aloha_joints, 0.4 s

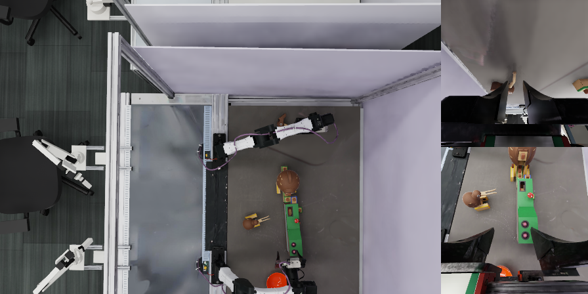R joints -1 110 98 -86 -58 -102, 347 -189 174, -7 85 -52, 100 9 2, 89. L joints 16 137 124 -77 1 15, 412 439 45, -2 -2 -100, 3 -100 2, 32. Camera 56 289 2009, -3 2 -100, 100 1 -3
[0.286, 2.399, 2.167, -1.349, 0.019, 0.270, 0.36, -0.018, 1.920, 1.704, -1.495, -1.014, -1.781, 1.00]

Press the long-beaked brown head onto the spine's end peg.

[0.292, 2.382, 2.111, -1.299, 0.004, 0.292, 0.36, -0.018, 1.920, 1.704, -1.495, -1.014, -1.781, 1.00]
